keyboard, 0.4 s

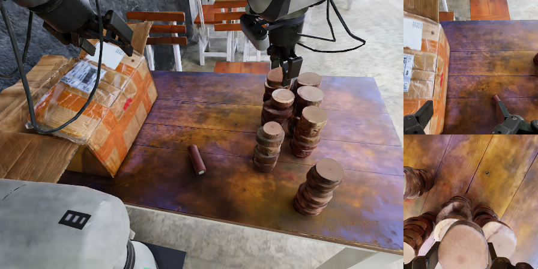R 178 397 534, 8 100 5, -23 -3 97, 65. L -219 231 449, 12 88 45, 98 -2 -22, 88. Camera 617, -8 76 65, 99 11 0

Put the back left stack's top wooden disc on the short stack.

R> a17 s51 k1 j1 x41
